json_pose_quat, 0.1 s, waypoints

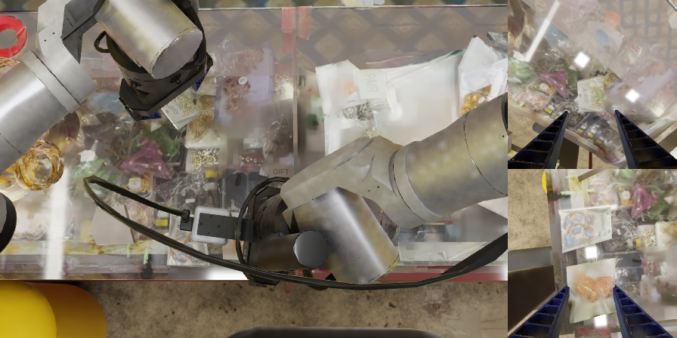R 263 49 28, 5 42 -90, 99 -10 0, 56. L 461 150 53, 8 5 -100, 62 -78 1, 63. Camera 154 4 893, 24 4 -97, 0 -100 -4
{"right": {"position": [0.263, 0.049, 0.028], "rotation": [0.145, -0.725, -0.653, -0.164], "gripper": 0.056}, "left": {"position": [0.461, 0.150, 0.053], "rotation": [0.011, -0.943, -0.329, -0.045], "gripper": 0.063}}

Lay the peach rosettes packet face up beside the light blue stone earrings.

{"right": {"position": [0.266, 0.049, 0.019], "rotation": [0.149, -0.726, -0.652, -0.162], "gripper": 0.041}, "left": {"position": [0.460, 0.149, 0.052], "rotation": [0.009, -0.943, -0.330, -0.043], "gripper": 0.062}}
